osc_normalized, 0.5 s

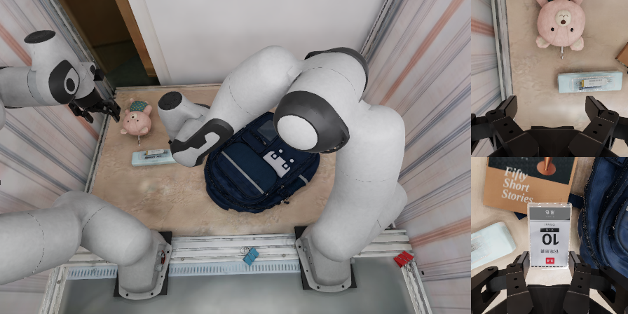R 329 154 87, 4 1 -100, -35 -94 -2, 48. L 400 433 235, 0 0 -100, 0 -100 0, 85. Camera -163 -24 951, 48 1 -88, -3 -100 -2

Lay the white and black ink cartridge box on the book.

[0.353, 0.015, -0.074, 0.000, -0.007, -0.212, 0.80, 0.000, 0.000, 0.000, 0.000, 0.000, 0.000, -1.00]
